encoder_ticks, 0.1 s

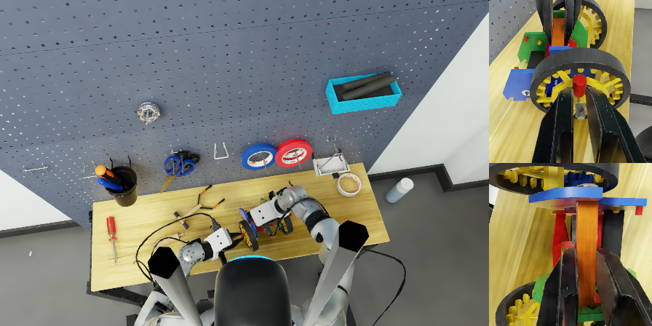R joints -68 -34 64 42 4 -12 61, 308 -64 108, -6 44 -90, 90 42 14, 13. L joints -15 32 -26 2 -10 1 -37, 250 13 119, 39 -83 -40, -91 -40 -6, 9. Camera 6 17 1128, 43 -3 -90, -4 -100 1
1280,1666,2778,2523,2096,1916,2737,13,1882,2413,1750,2075,1933,2062,1626,9

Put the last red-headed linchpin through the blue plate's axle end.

1280,1666,2778,2523,2096,1916,2737,0,1883,2413,1750,2084,1934,2052,1623,0
